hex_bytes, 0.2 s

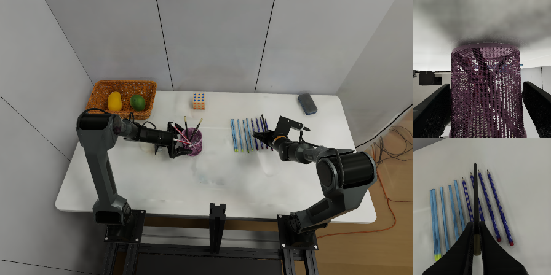R 233 827 532, -10 69 72, 95 28 -13, 6. L -91 863 521, 86 49 11, -13 2 99, 84. Camera 916, -1 85 53, 100 1 0

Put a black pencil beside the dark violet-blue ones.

7339AD8C67BA8B9643FFF800800800800800800385
